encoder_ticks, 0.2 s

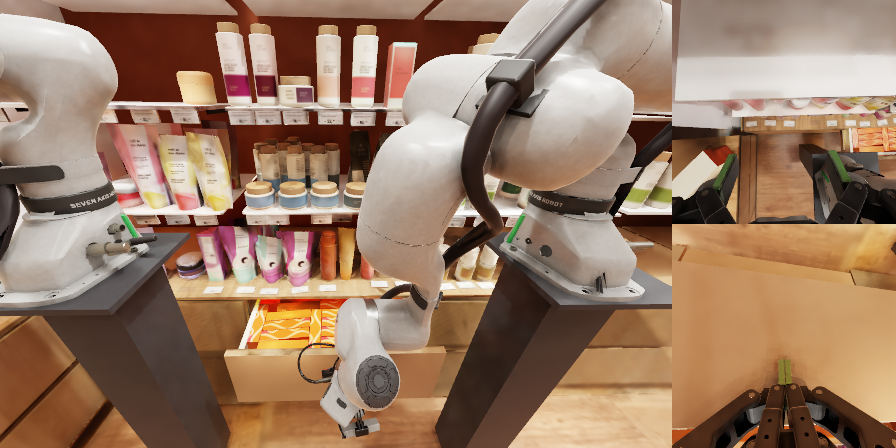R joints 118 86 -11 -93 -65 157 -9, -34 -40 193, 55 11 -83, -19 98 0, 0. L joints 27 -86 32 -157 15 97 39, 137 683 956, 49 -1 -87, 1 -100 2, 91. Camera -427 -3 851, 89 -3 -46, -2 -100 1
3387,3028,1919,989,1311,3830,1950,0,2351,1066,2416,262,2221,3152,2487,91

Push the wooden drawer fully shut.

3386,3010,1863,930,1263,3883,2001,0,2351,1066,2416,262,2221,3152,2487,91
